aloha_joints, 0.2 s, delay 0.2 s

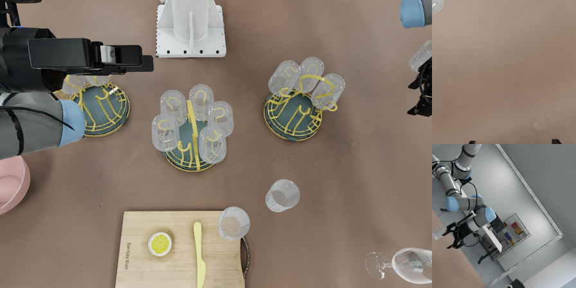R joints 61 -36 62 36 128 -5, 594 -65 539, 1 100 0, 58 -1 81, 87. L joints -66 -91 -113 -83 -129 -99, 457 585 210, -6 8 -99, 94 -33 -9, 79. Camera 834 -16 815, -40 9 -91, 7 100 7
[-1.158, -1.593, -1.973, -1.444, -2.250, -1.734, 0.90, 1.072, -0.621, 1.090, 0.629, 2.238, -0.081, 1.00]

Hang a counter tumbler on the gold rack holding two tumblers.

[-1.419, -1.455, -1.732, -1.590, -2.326, -1.582, 0.90, 1.072, -0.621, 1.090, 0.629, 2.238, -0.081, 1.00]
